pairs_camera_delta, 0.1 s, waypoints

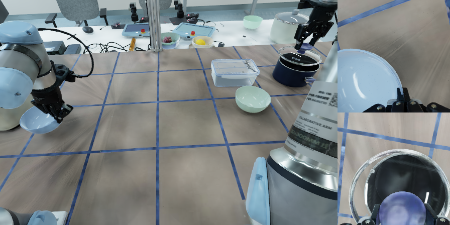R 583 -284 757, 3 69 72, 97 -18 14, 62. L -386 23 615, -19 64 75, 96 28 1, 3. Camera 535, -3 -68 -73

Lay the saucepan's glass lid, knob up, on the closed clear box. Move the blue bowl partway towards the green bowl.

R: position x=-62 y=-23 z=-25 rotation rx=+0.3 ry=+0.2 rz=+0.2 grip=-40 | L: position x=+47 y=-32 z=-21 rotation rx=+0.0 ry=+0.1 rz=-0.3 grip=-3
